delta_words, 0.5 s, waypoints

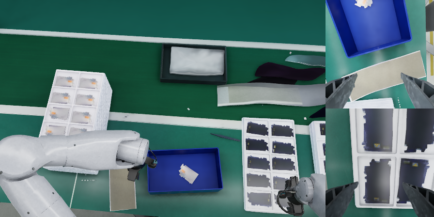R 484 1219 102, -1 100 0, 7 0 100, 67. L -109 1098 213, 0 100 1, -23 1 -97, 67. Camera 1277, -1 93 38, 100 1 0

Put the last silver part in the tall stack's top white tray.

R left 14 up 44 away 32 tipaway 0 open 1 L right 138 down 68 near 4 cw 16 open 1
